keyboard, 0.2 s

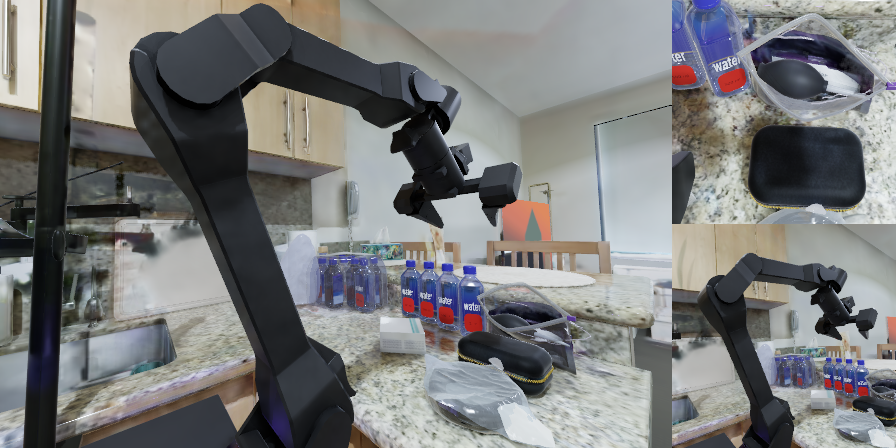R 224 -14 434, 58 66 48, 64 0 -77, 86. Camera 274, 0 -4 100, 100 3 0

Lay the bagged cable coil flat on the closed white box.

> d1 f11 s2 e2 j3
